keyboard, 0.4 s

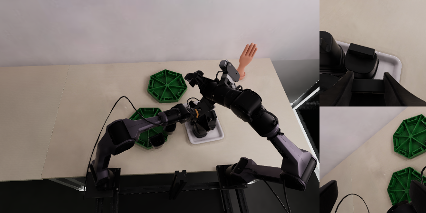R 128 556 416, -46 54 70, 67 73 -12, 90. L 223 836 432, 64 71 30, 42 0 -91, 39. Camera 1010, -1 86 50, 100 1 0

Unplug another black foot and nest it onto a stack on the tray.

L> a1 f18 x12
